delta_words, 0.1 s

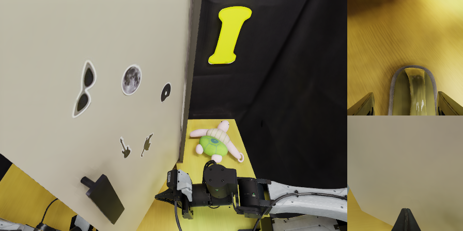R -27 520 182, -95 30 4, 4 1 100, 0. L -234 705 174, 44 61 65, 86 -8 -50, 56. Camera 819, 1 72 70, 100 -2 0

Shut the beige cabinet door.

R left 26 up 5 away 14 cw 1 tipleft 1 L left 67 up 32 away 40 tipnear 5 ccw 7 tipleft 6 open 1
